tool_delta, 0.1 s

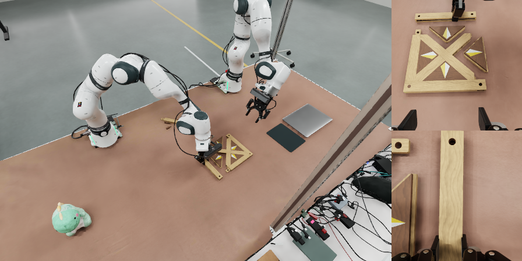R 65 1089 722, 11 99 -13, -77 0 -64, 29. L 347 926 929, -45 83 -34, -61 0 79, 75. Camera 1104, 0 75 67, 100 -1 0

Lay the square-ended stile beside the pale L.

R498501498500499500476 L501502501500500500498
